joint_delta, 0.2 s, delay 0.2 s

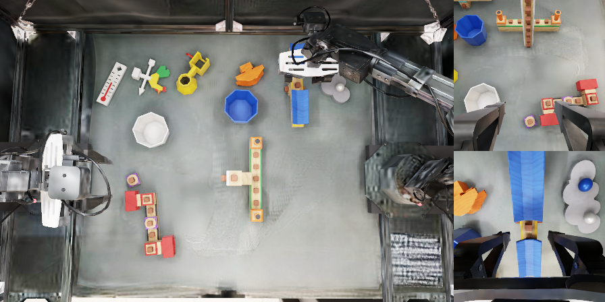R joints -43 10 15 0 63 47, 253 -187 92, 0 0 -100, -1 -100 0, 55. L joints -5 -48 39 4 63 -6, -6 236 270, 0 -58 -81, -100 0 0, 55. Camera -8 10 864, 10 -1 -100, 1 -100 1

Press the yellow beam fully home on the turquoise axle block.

R500518511499470498501 L500500500500500500499
